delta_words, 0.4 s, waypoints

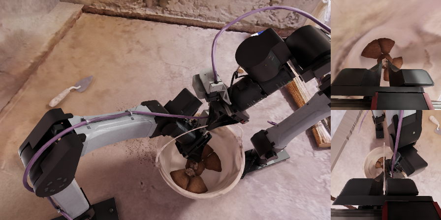R 103 449 283, -72 67 -18, -26 -2 96, 2. L 102 660 304, 67 74 -8, 28 -35 -89, 18. Camera 771, 0 81 59, 100 0 0

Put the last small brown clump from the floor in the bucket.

R down 1 tipaway 0 close 2 L left 1 up 6 away 2 tipaway 3 cw 1 close 18
